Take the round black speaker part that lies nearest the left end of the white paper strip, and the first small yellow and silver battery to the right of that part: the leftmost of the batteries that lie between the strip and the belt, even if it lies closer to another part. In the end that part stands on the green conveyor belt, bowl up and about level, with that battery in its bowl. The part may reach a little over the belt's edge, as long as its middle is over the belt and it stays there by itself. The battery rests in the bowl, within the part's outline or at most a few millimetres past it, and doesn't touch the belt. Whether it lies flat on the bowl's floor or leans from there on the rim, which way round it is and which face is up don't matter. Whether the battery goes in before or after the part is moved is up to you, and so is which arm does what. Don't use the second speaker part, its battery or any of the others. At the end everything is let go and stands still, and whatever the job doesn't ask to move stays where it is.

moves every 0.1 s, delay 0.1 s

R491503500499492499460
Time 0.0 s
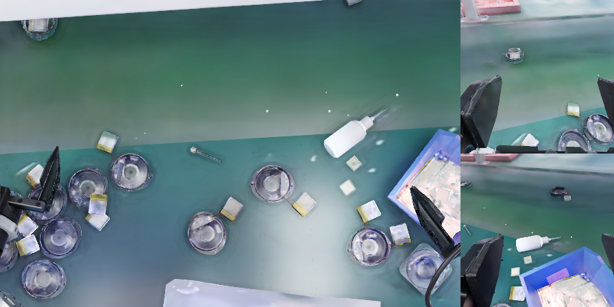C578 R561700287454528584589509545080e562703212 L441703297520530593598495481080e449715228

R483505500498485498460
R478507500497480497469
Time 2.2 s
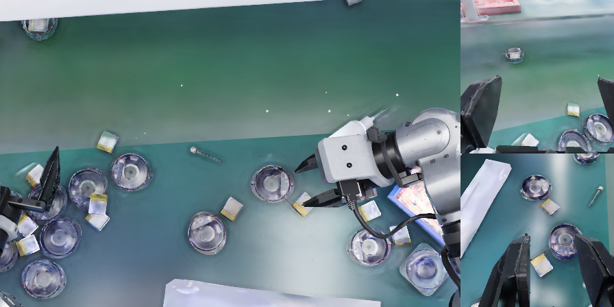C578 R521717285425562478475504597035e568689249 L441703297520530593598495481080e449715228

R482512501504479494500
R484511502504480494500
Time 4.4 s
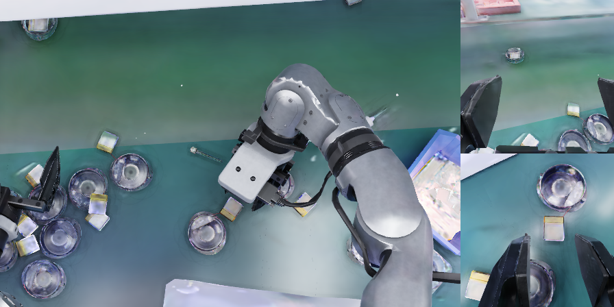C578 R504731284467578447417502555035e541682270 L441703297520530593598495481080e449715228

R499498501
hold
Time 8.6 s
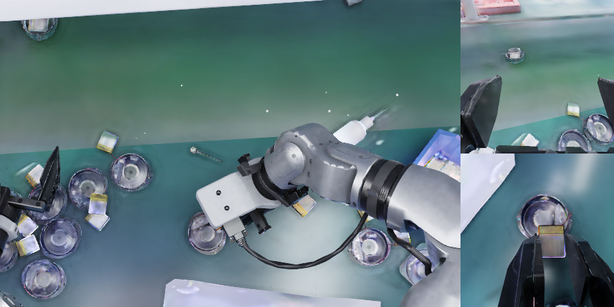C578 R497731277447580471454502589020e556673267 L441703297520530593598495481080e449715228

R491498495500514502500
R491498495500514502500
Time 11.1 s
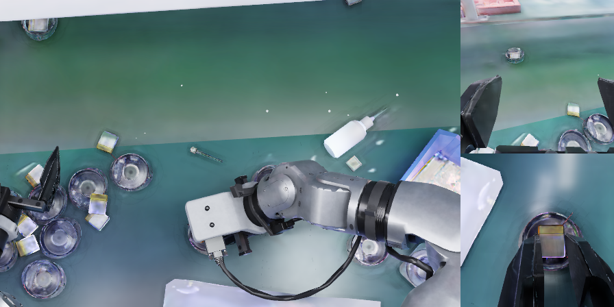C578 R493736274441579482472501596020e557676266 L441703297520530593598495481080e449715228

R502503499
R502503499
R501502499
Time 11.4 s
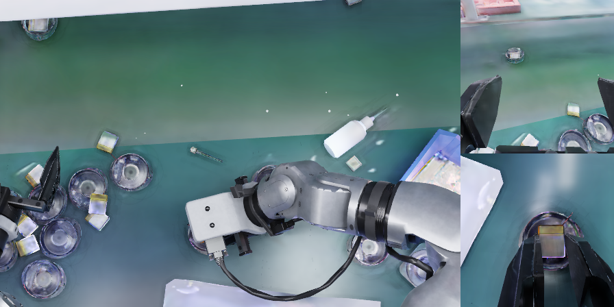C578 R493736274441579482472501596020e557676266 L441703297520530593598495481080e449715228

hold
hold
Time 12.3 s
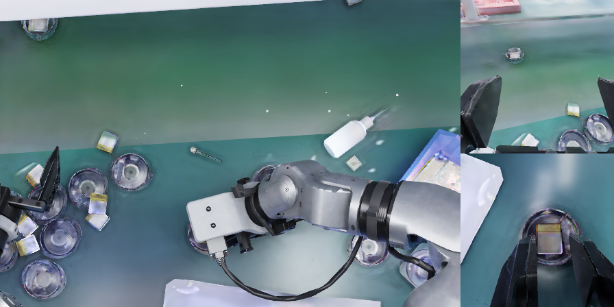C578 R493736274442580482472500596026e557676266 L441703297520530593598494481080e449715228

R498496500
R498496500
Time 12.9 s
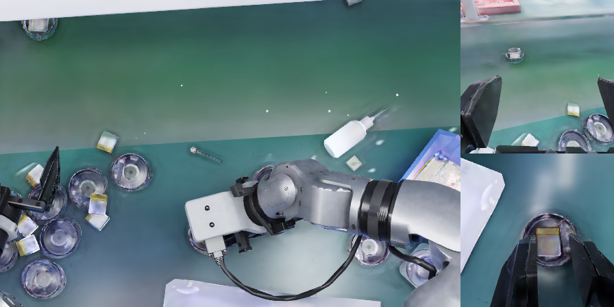C578 R493734274442579482472501596026e557675266 L441703297520530593598494481080e449715228

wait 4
R500500500500500500540
R500500500500500500540
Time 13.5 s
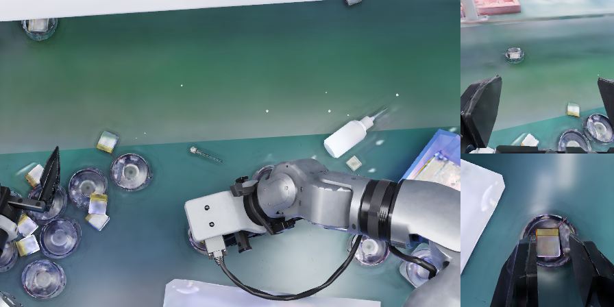C578 R493734274441579482472501596033e557675266 L441703297520530593598494481080e449715228

R500500500500500500530
R500500500500500500511
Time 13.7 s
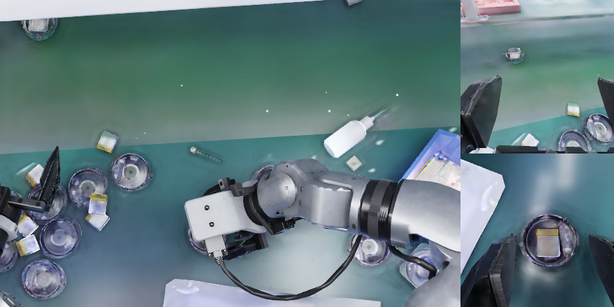C578 R493734274441579482472501596062e557675266 L441703297520530593598494481080e449715228

R499503500
R499506500
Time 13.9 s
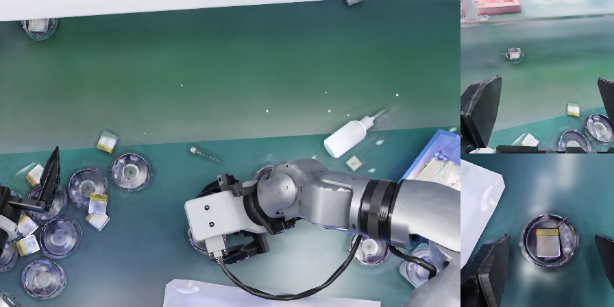C578 R493734274441579482472501596069e557675266 L441703297520530593598494481080e449715228

R499509500
R499511499
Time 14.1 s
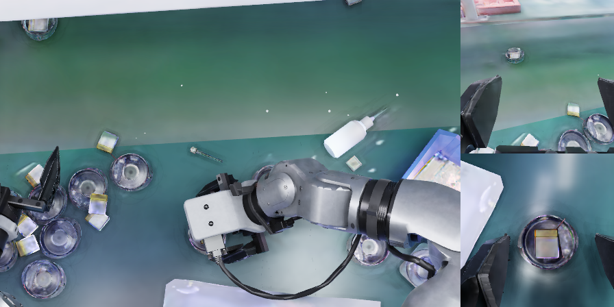C578 R492734274441579482472501596069e557675266 L441703297520530593598494481080e449715228

R500511498
R500510498
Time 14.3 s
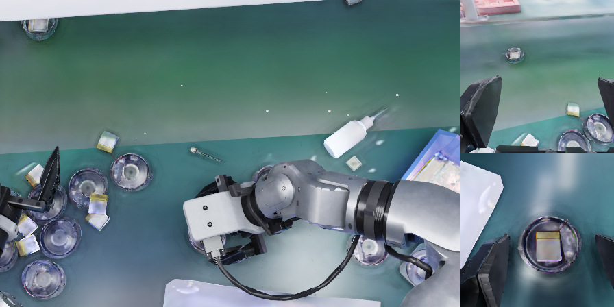C578 R492735274441578481472502596069e557676266 L441703297520530593598494481080e449715228

R501507498
R501505499
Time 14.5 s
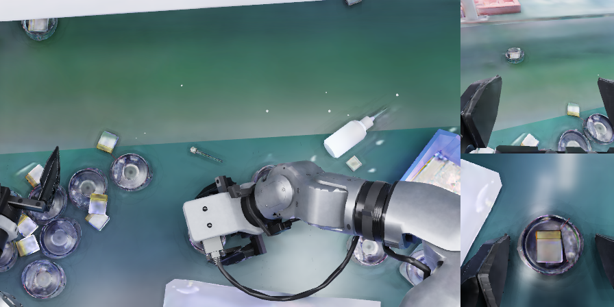C578 R492736274441578481472502596069e556677266 L441703297520530593598494481080e449715228

R501504499
R501504499
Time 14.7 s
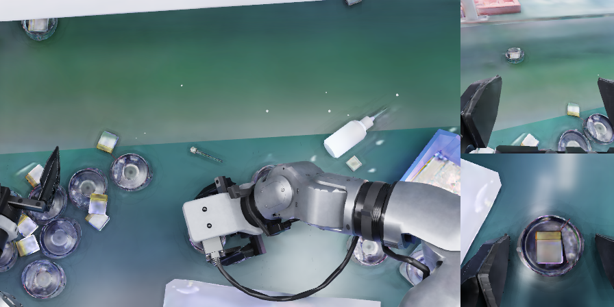C578 R492737274441578482472501596069e556677266 L441703297520530593598494481080e449715228

R501503498
R501503498
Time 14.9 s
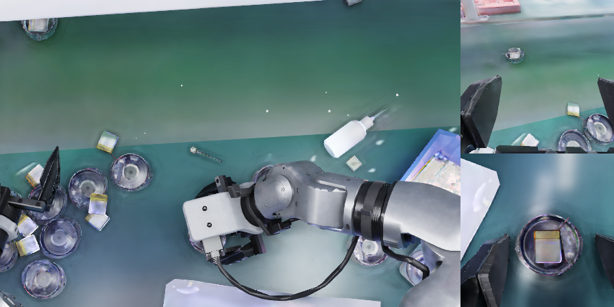C578 R492737274441579482472501596069e556677266 L441703297520530593598494481080e449715228

R501502498
hold
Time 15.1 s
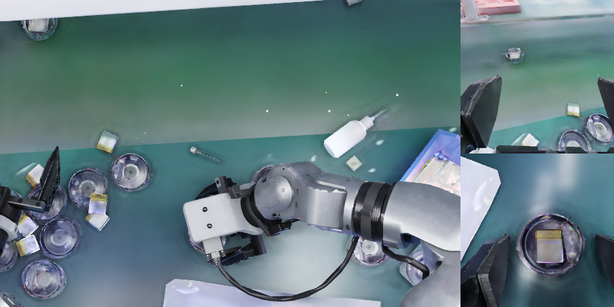C578 R492737274441579482472501596069e556677266 L441703297520530593598494481080e449715228

hold
hold
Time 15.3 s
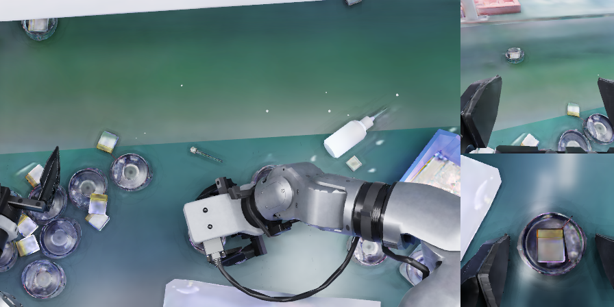C578 R492738274441579481472501596069e556678266 L441703297520530593598494481080e449715228

hold
R500500499500500501494
R499500499500500501494
R499500500500500500488
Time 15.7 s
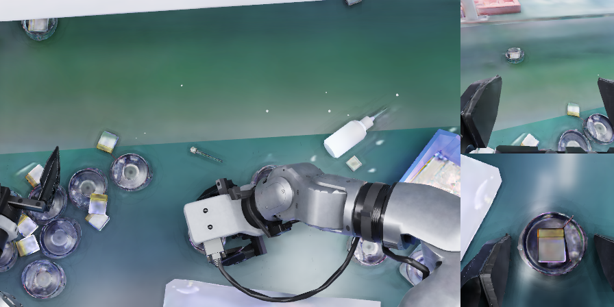C578 R492738273441579481472501596066e556678266 L441703297520530593598494481080e449715228

R500500501500500500488
R500500500500500500488
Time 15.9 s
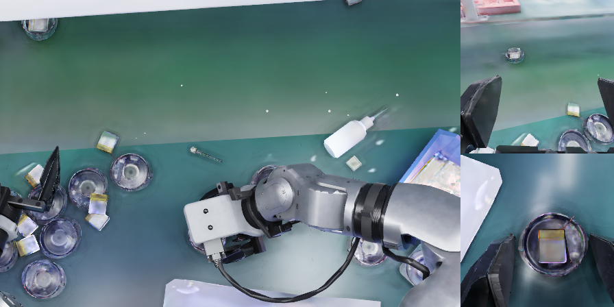C578 R492738273441579481472501596057e556678266 L441703297520530593598494481080e449715228

R500499501500500500488
R500494501500501500488
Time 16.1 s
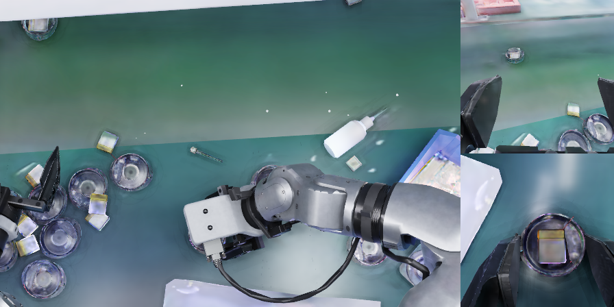C578 R492738273441578481472501596051e556678266 L441703297520530593598494481080e449715228

R500487501500501500488
R500480500500500500494
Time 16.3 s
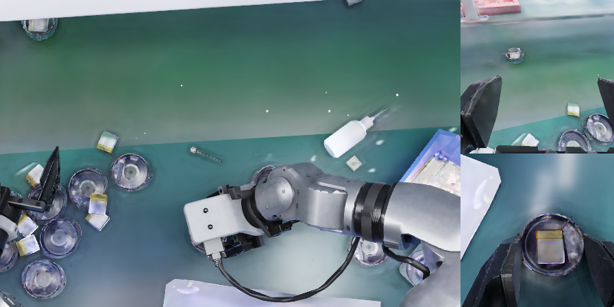C578 R492738274441579482472501596048e556677266 L441703297520530593598494481080e449715228

R498475499499500501494
R498483498499500501494
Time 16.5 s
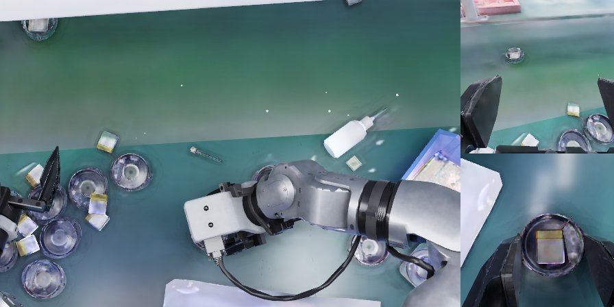C578 R493734274442579483472500596048e557675266 L441703297520530593598494481080e449715228

R498491497499500501504
R499497499
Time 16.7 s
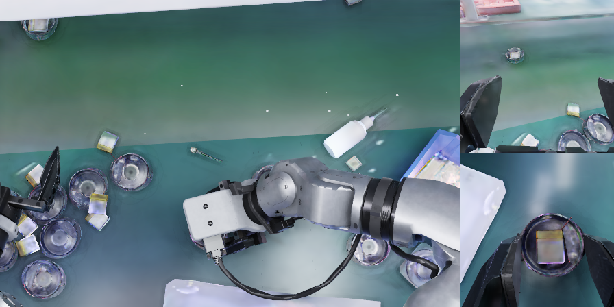C578 R492731274441579483472500596048e558673266 L441703297520530593598494481080e449715228

R499498500
R499498501
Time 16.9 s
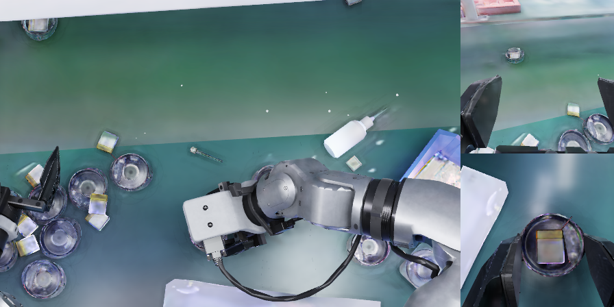C578 R492731274441579482472500596048e558673266 L441703297520530593598494481080e449715228

R499498501
hold
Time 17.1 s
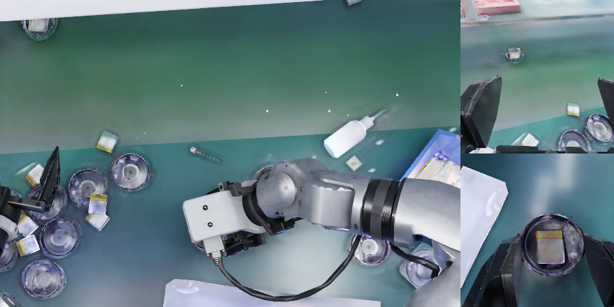C578 R492731274441579482472500596048e558673266 L441703297520530593598494481080e449715228

hold
hold
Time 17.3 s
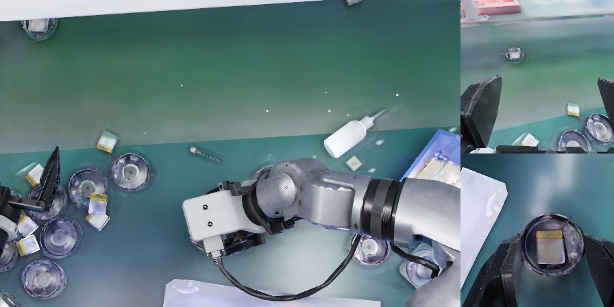C578 R492730274441579482472500596048e558673266 L441703297520530593598494481080e449715228

hold
R500497515500507500500
R501495530500513500500
R502495533500514500500
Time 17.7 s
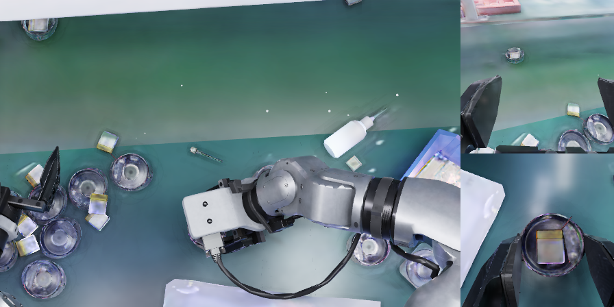C578 R492730276440579484476501597048e558673266 L441703297520530593598494481080e449715228

R502496536500516500500
R501496539500517500500
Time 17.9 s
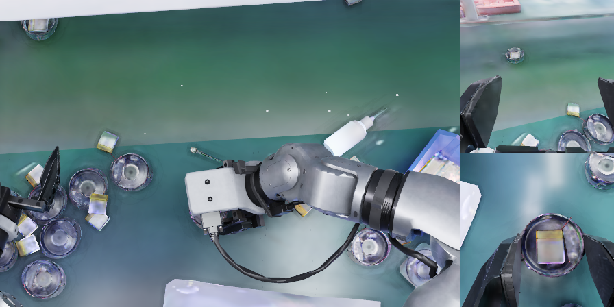C578 R492729281439579489482500598048e557672266 L441703297520530593598494481080e449715228

R502497534500515500500
R503498537500516500500
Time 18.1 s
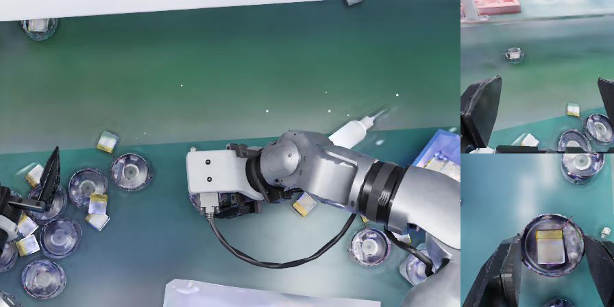C578 R492728288439579495494501600048e556673267 L441703297520530593598494481080e449715228

R503499540500517500500
R502500536500516500500
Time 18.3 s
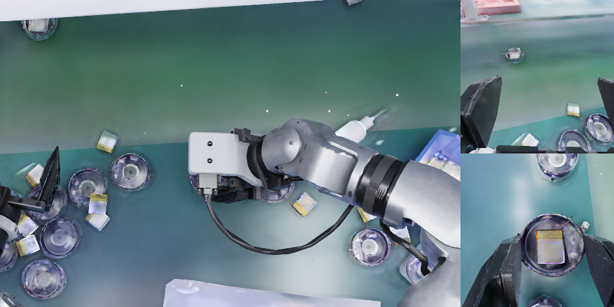C578 R493728293438579500502502600048e555673268 L441703297520530593598494481080e449715228

R504501539501517499500
R503503539501517500500
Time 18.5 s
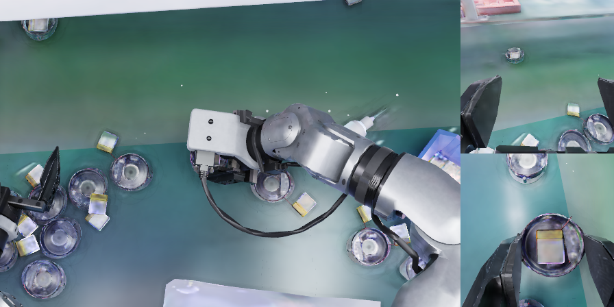C578 R493729299439579506512502599048e552674269 L441703297520530593598494481080e449715228

R503503537501515500500e485510504
R506507532501514500500e487512502
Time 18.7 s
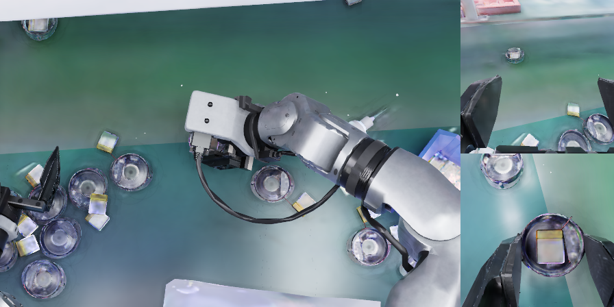C578 R492729304439579510518502598048e550674270 L441703297520530593598494481080e449715228

R506511526501513499500
R506511523501512498500
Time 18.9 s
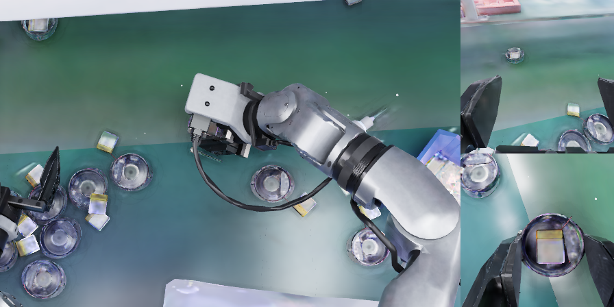C578 R492730309439578515527503596048e548677270 L441703297520530593598494481080e449715228

R504510519501509499500
R505509516501507499500
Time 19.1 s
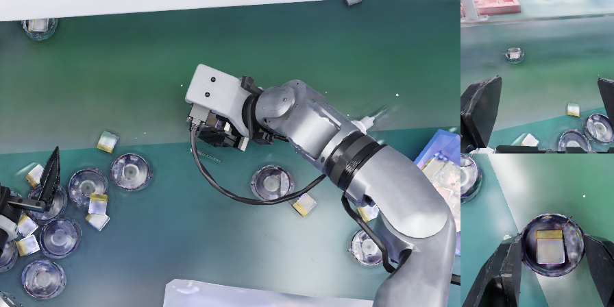C578 R492732312441578518533503594048e546678270 L441703297520530593598494481080e449715228

R504506513501505499500
R503506508501503499500
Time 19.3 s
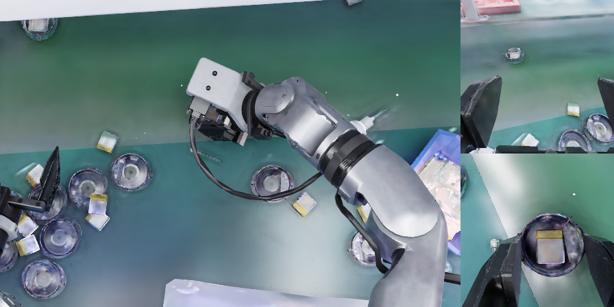C578 R493734315442578521538503593048e544679271 L441703297520530593598494481080e449715228

R503508505
R502508504
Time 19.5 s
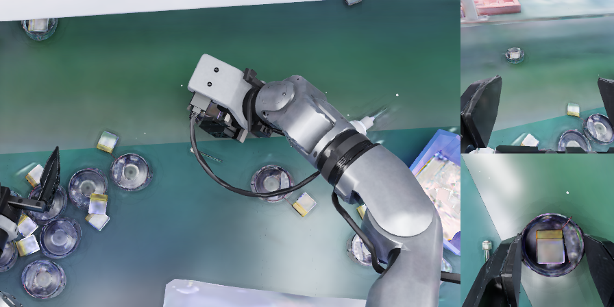C578 R493735317442578523540503592048e543680271 L441703297520530593598494481080e449715228

R503509504
R503508504
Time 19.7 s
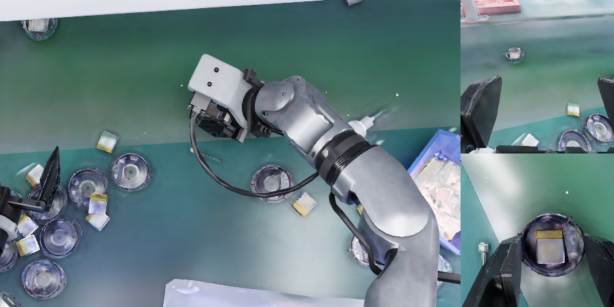C578 R493736317442578523540503591048e542681271 L441703297520530593598494481080e449715228

R503506502
R503504501
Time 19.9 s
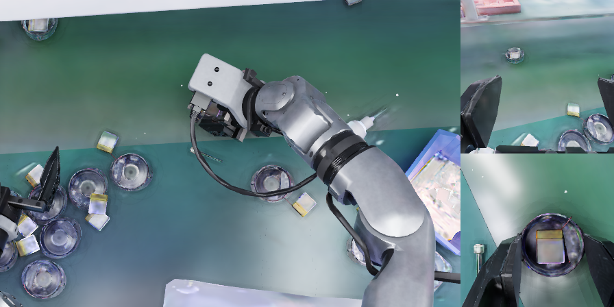C578 R493737318442578523541503591048e541682271 L441703297520530593598494481080e449715228

R502503500
R502503501
